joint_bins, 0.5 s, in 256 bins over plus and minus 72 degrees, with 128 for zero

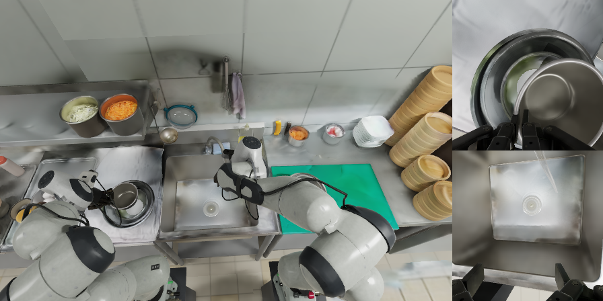R joints 4 -14 27 -145 27 136 11, 385 -34 523, 0 24 -97, 0 -97 -24, 87. L joints 14 -16 24 -152 -12 135 15, 348 517 483, 13 -22 -97, 49 -84 26, 7. Camera -100 -7 1540, 56 -3 -83, -6 -100 -1

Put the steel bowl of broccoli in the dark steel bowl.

127 128 129 128 128 128 128 254 128 128 128 128 128 128 128 0
